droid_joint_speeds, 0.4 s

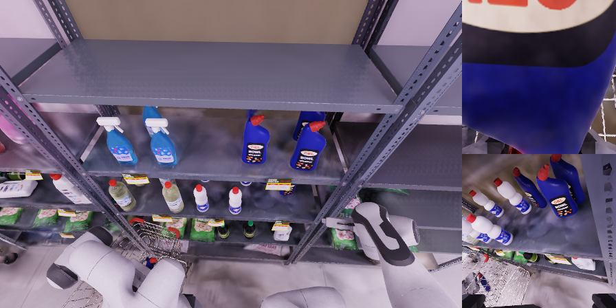R joints 10 -36 -59 -156 18 130 -16, 321 -416 265, 41 56 -72, 24 -83 -50, 78. L joints 65 82 7 -109 -89 97 55, 242 459 -219, 87 -43 -24, 44 90 -3, 48. Camera -82 -20 1149, 64 4 -76, 5 -100 0

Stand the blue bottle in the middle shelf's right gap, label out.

[0.04, 0.01, -0.07, 0.03, 0.02, -0.03, -0.05, 0.00, -0.10, -0.27, -0.02, -0.20, 0.16, -0.05, -0.07, 0.91]
